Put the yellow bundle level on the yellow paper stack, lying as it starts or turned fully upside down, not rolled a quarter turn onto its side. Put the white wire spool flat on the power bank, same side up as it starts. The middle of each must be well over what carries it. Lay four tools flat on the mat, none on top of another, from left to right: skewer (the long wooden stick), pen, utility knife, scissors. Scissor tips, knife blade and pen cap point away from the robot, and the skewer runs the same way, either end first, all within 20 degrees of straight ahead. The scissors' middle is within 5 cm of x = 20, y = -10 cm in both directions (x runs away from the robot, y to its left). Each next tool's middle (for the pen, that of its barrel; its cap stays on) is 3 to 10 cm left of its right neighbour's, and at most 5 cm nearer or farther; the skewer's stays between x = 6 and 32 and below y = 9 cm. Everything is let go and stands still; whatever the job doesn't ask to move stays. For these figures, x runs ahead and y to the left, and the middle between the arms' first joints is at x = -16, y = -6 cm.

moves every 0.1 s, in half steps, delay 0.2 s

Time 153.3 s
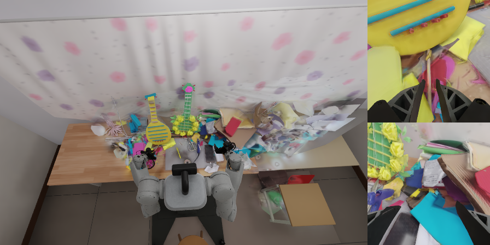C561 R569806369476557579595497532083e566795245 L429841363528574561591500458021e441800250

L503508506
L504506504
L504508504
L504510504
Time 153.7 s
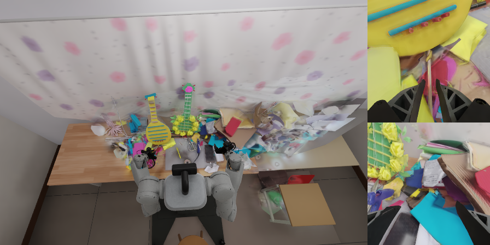C561 R569806369476557579595497532083e566795245 L430842364528574561591500458021e441800251

L504510504
L503510506
L503510506
L504508504
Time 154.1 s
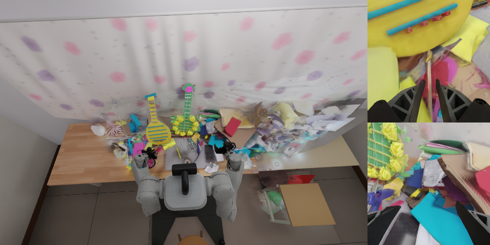C561 R569806369476557579595497532083e566795245 L430843366528574561591500458021e441801252

L502504502
hold
hold
hold
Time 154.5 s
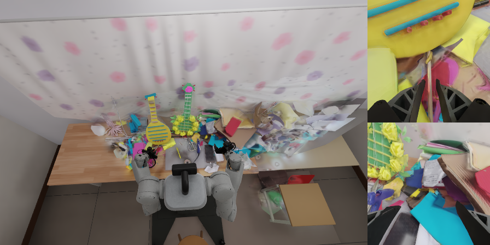C561 R569806369476557579595497532083e566795245 L430844366528574561591500458021e441801253

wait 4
L500500500500500500480
L500500500500500500480
L500500500500500500492
hold
hold
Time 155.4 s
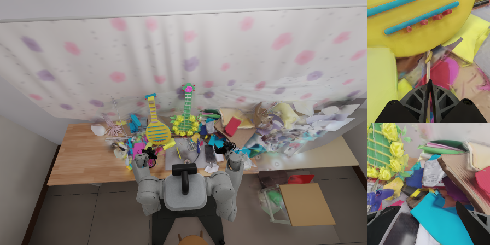C561 R569806369476557579595497532083e566795245 L430844366528574561591500458003e442801253

hold
L495498489
L490496479
L490498479
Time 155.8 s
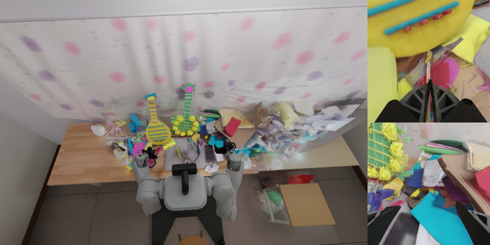C561 R569806369476557579595497532083e566795245 L430844366528574561591500458003e442801252

L496496477
L503492474
L502492478
L512494483500498500498
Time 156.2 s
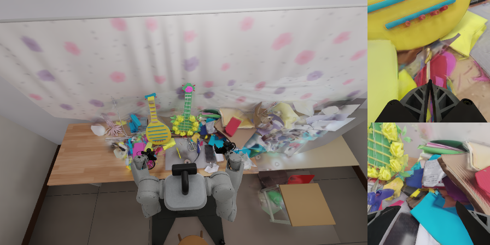C561 R569806369476557579595497532083e566795245 L430843361528574561591500458003e442800249

L520494486502496500498
L528494487502494500498
L528494487
L521496490
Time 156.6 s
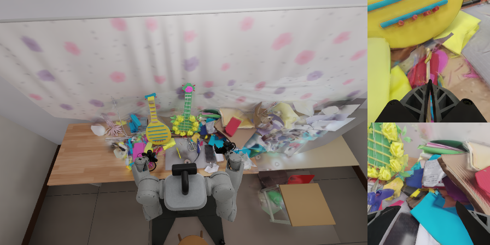C561 R569806369476557579595497532083e566795245 L433842359526574562592501460003e446799245

L519498492502492498498
L523500492502488498498
L531500489502488498498
L529500489504488498498
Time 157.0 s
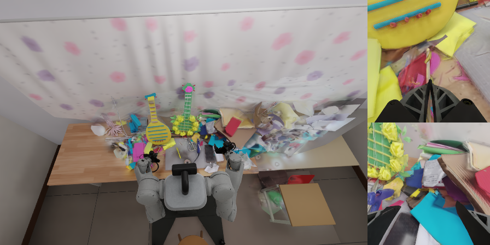C561 R569806369476557579595497532083e566795245 L437842357524573564594501465003e452798242

L531500489504488498498
L525502489502488498498
L527500491502488498498
L527500489502488498498
